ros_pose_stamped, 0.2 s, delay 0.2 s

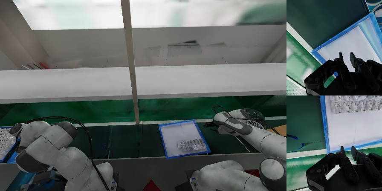R 379 -511 202, 25 29 -93, -7 96 28, 24. L 317 886 188, 21 10 -97, -81 57 -11, 24. Camera -100 75 1142, 69 -2 -72, -3 -100 -1
right_pose: {position: {x: 0.3792, y: -0.5110, z: 0.2025}, orientation: {x: -0.018, y: 0.981, z: 0.144, w: 0.128}}
right_gripper: {position: 0.0236}
left_pose: {position: {x: 0.3172, y: 0.8861, z: 0.1884}, orientation: {x: -0.464, y: 0.879, z: -0.004, w: 0.115}}
left_gripper: {position: 0.0241}

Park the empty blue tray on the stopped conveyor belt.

right_pose: {position: {x: 0.3898, y: -0.5241, z: 0.1773}, orientation: {x: -0.022, y: 0.979, z: 0.159, w: 0.122}}
right_gripper: {position: 0.0246}
left_pose: {position: {x: 0.2935, y: 0.9428, z: 0.1659}, orientation: {x: -0.514, y: 0.849, z: -0.032, w: 0.119}}
left_gripper: {position: 0.0245}
